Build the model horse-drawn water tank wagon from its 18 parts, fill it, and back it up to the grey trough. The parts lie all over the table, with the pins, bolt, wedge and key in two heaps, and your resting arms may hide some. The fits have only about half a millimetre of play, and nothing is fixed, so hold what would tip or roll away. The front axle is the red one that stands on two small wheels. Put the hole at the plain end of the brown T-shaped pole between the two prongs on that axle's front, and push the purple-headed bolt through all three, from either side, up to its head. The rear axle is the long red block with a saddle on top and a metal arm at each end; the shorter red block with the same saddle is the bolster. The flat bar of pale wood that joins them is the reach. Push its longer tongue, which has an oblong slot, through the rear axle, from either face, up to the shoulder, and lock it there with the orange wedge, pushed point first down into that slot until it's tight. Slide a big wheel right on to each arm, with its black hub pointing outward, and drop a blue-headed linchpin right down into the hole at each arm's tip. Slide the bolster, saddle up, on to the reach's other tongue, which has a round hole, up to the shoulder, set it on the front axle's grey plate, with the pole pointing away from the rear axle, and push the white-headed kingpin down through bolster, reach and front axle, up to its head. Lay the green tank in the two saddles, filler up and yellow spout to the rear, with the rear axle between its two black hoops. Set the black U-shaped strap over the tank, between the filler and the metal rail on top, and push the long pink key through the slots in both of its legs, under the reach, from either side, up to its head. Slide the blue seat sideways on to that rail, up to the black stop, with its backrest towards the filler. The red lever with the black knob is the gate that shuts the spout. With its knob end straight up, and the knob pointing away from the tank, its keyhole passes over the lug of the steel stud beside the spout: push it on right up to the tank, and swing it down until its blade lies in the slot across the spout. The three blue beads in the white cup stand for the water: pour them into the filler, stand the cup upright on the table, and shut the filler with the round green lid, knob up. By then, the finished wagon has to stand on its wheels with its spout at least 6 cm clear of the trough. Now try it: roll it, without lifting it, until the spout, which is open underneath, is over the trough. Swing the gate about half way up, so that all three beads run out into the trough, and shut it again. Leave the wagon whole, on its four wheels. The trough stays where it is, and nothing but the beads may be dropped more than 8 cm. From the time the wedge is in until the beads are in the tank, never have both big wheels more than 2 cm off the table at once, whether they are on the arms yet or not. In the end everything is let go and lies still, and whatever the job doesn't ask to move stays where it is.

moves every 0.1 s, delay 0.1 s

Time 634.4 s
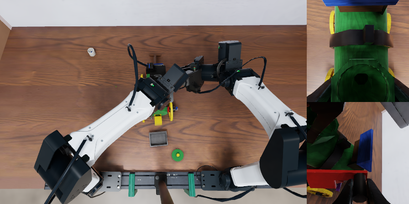C571 R517646335412542522483428568011 L497657319496587548600501507052

L501499513
L501499513
L501499512
L501499511
L501499511500501500490
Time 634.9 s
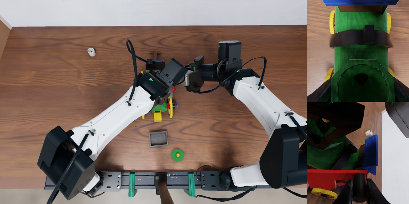C571 R517646335412542522483428568011 L497657323496587548600501507052

L501499512
L501499512
L501499512
L501499512
L501499512
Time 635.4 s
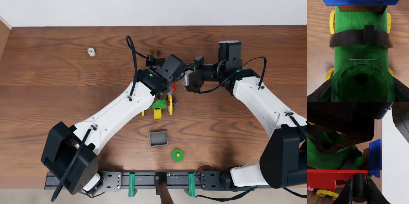C571 R517646335412542522483428568012 L497657326496587548600501506052

L501499512
L501499511
L501499512500501499490
L501499514
L501499518
